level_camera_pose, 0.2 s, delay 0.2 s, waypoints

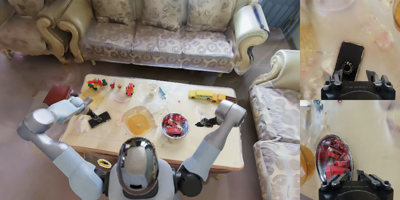R 360 1209 532, -59 79 15, 77 61 -19, 17. L -395 1224 605, 18 97 19, 74 0 -68, 59. Camera 1331, 1 85 53, 100 -1 0
R590802383441579515577561481017 L401806401518597519574500432059

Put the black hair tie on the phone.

done
